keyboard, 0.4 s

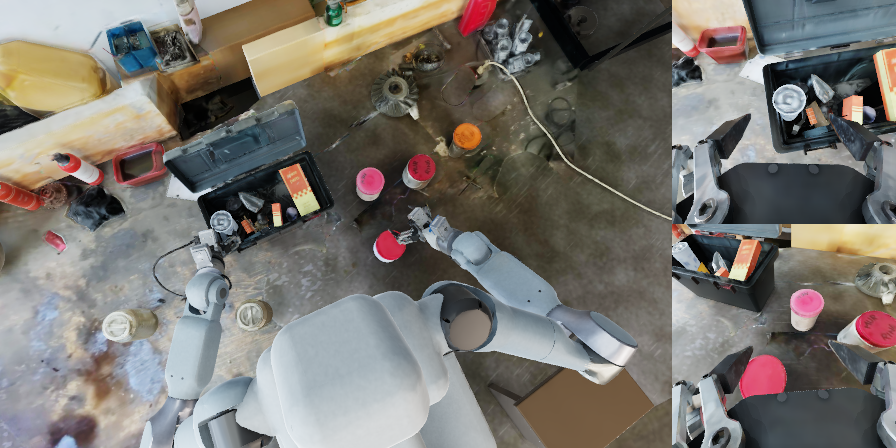R 203 1268 284, -52 72 46, 66 1 75, 101. L -368 1243 229, -17 75 64, 97 1 25, 101. Camera 1476, 0 98 20, 100 0 0

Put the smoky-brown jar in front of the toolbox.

R> d4 f13 s16 k4 q5 l5 L> d18 r1 s44 k7 e1 l2
